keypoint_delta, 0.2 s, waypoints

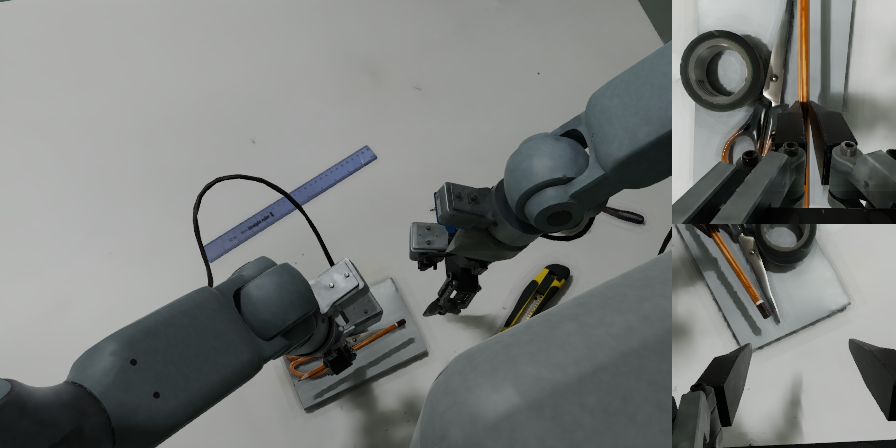R 121 1028 452, -35 94 -1, -1 0 100, 66. L 17 1067 381, 29 94 18, 52 1 -86, 7. Camera 1124, 0 88 47, 100 0 0

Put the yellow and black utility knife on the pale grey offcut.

R536504514515500494491500482 L514518503497500507503500495
